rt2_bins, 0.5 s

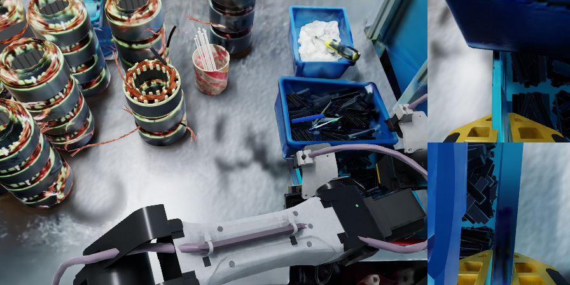R 259 -347 118, 36 14 -92, 12 -99 -10, 7. L 232 -188 115, 70 3 -71, 8 -100 3, 4. Camera -15 -21 715, 50 -2 -86, -4 -100 0

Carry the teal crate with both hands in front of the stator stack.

0 125 132 127 128 129 128 255 125 133 127 129 128 128 255
